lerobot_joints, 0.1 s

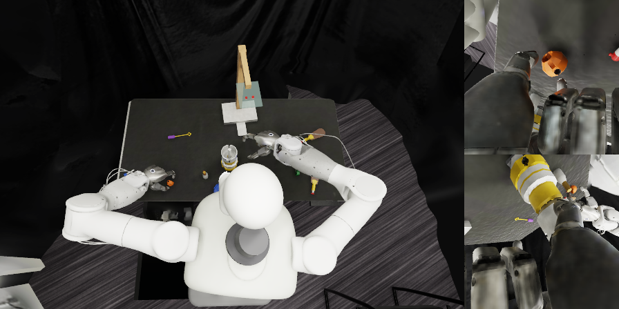R joints 90 -46 -22 99 -74 2 -5, 443 -6 173, -17 53 -83, -94 -34 -3, 74, tips -52 -59 203, -48 -145 202, -17 -80 100, 3 -81 93, 21 -87 83. L joints 85 -82 -52 94 -104 -26 15, 280 376 32, -8 -25 -96, 96 -28 0, 46, tips -39 76 200, -38 134 201, -13 80 100, 8 81 93, 26 87 83. Camera 1 43 1275, 35 2 -94, 9 -100 1
{"right_j1.pos": 89.5, "right_j2.pos": -45.7, "right_j3.pos": -21.9, "right_j4.pos": 98.6, "right_j5.pos": -74.4, "right_j6.pos": 1.5, "right_j7.pos": -4.7, "right_grip.pos": 79, "right_thumb_x.pos": -51.5, "right_thumb_y.pos": -59.2, "right_thumb_z.pos": 202.7, "right_index_x.pos": -48.4, "right_index_y.pos": -144.7, "right_index_z.pos": 202.0, "right_middle_x.pos": -17.1, "right_middle_y.pos": -79.9, "right_middle_z.pos": 99.7, "right_ring_x.pos": 3.0, "right_ring_y.pos": -81.3, "right_ring_z.pos": 93.4, "right_little_x.pos": 21.4, "right_little_y.pos": -86.8, "right_little_z.pos": 82.8, "left_j1.pos": 85.0, "left_j2.pos": -82.3, "left_j3.pos": -51.8, "left_j4.pos": 94.1, "left_j5.pos": -104.2, "left_j6.pos": -26.5, "left_j7.pos": 15.5, "left_grip.pos": 48, "left_thumb_x.pos": -38.7, "left_thumb_y.pos": 76.1, "left_thumb_z.pos": 199.7, "left_index_x.pos": -38.3, "left_index_y.pos": 133.7, "left_index_z.pos": 200.8, "left_middle_x.pos": -12.5, "left_middle_y.pos": 79.8, "left_middle_z.pos": 100.3, "left_ring_x.pos": 7.6, "left_ring_y.pos": 81.2, "left_ring_z.pos": 93.4, "left_little_x.pos": 25.6, "left_little_y.pos": 87.0, "left_little_z.pos": 82.5}

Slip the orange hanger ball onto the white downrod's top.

{"right_j1.pos": 89.5, "right_j2.pos": -45.7, "right_j3.pos": -21.9, "right_j4.pos": 98.6, "right_j5.pos": -74.4, "right_j6.pos": 1.5, "right_j7.pos": -4.7, "right_grip.pos": 82, "right_thumb_x.pos": -51.5, "right_thumb_y.pos": -59.3, "right_thumb_z.pos": 202.7, "right_index_x.pos": -48.4, "right_index_y.pos": -144.5, "right_index_z.pos": 202.1, "right_middle_x.pos": -17.1, "right_middle_y.pos": -79.9, "right_middle_z.pos": 99.7, "right_ring_x.pos": 3.0, "right_ring_y.pos": -81.3, "right_ring_z.pos": 93.4, "right_little_x.pos": 21.4, "right_little_y.pos": -86.8, "right_little_z.pos": 82.8, "left_j1.pos": 83.0, "left_j2.pos": -79.6, "left_j3.pos": -52.3, "left_j4.pos": 92.2, "left_j5.pos": -102.7, "left_j6.pos": -29.0, "left_j7.pos": 14.8, "left_grip.pos": 48, "left_thumb_x.pos": -38.7, "left_thumb_y.pos": 76.1, "left_thumb_z.pos": 199.7, "left_index_x.pos": -38.3, "left_index_y.pos": 133.7, "left_index_z.pos": 200.8, "left_middle_x.pos": -12.5, "left_middle_y.pos": 79.8, "left_middle_z.pos": 100.3, "left_ring_x.pos": 7.5, "left_ring_y.pos": 81.2, "left_ring_z.pos": 93.4, "left_little_x.pos": 25.6, "left_little_y.pos": 87.1, "left_little_z.pos": 82.5}
